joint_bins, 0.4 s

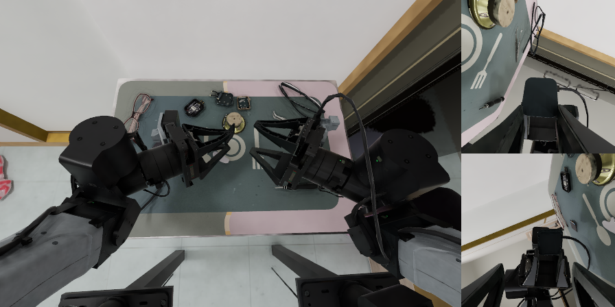R joints 11 81 17 49 -46 98, 295 -49 130, 52 83 -18, -36 3 -93, 66. L joints -15 90 23 46 49 -96, 301 17 111, 40 -89 -23, 42 -4 91, 33. Camera 171 20 453, 30 -5 -95, -5 -100 4

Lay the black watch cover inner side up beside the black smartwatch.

133 141 130 138 132 128 173 127 128 127 130 126 126 77
